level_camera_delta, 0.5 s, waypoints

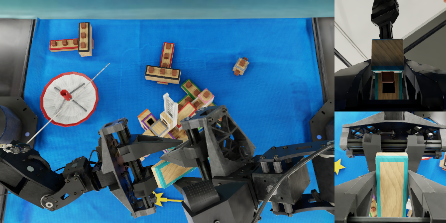R 2 410 46, -71 69 10, -32 -45 83, 31. L 7 459 75, 95 -14 28, -32 -46 83, 30. Camera 791, -2 95 30, 100 2 0

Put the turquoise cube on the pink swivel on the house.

R500499500499501500469 L500498499501500499513
